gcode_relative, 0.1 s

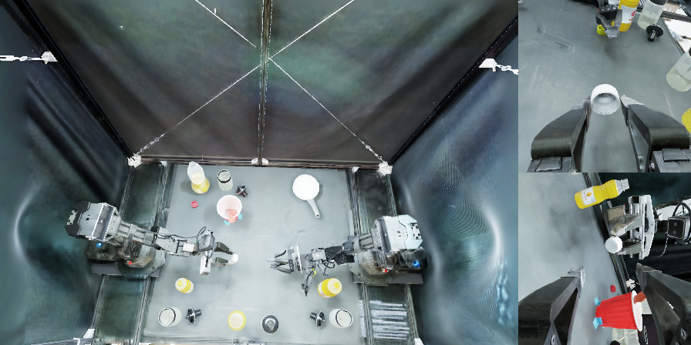R -43 -53 129, -15 97 -17, 28 21 94, 51. L -27 94 112, -8 -92 -37, -98 -1 22, 29. Camera -221 8 1250, 44 -1 -90, 3 -100 2

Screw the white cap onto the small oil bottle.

T1 G91 G1 X8.2 Y2.0 Z2.5 A1.8 B-3.1 C-1.5 S49.8
T2 G91 G1 X2.7 Y-7.4 Z3.4 A-3.1 B-1.9 C0.2 S0.0
